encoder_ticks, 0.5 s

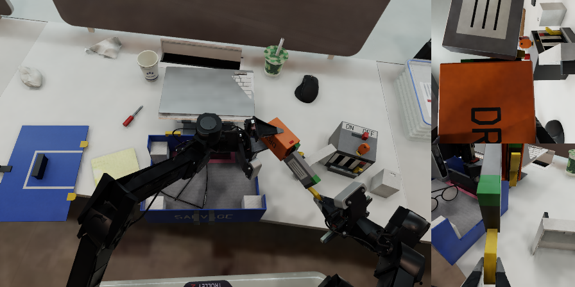R joints -39 44 33 -48 -62 -53, 220 -286 172, 75 53 -40, 57 -82 -3, 10. L joints -40 128 92 35 46 92, 380 -189 209, 5 -100 0, -1 0 -100, 68. Camera 4 8 850, 49 -5 -87, -4 -100 4
1605,2548,2425,1506,1337,1443,10,1589,3504,3093,2443,2577,3094,68

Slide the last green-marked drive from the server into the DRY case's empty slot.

1651,2535,2403,1586,1376,1519,0,1590,3505,3093,2445,2578,3093,27
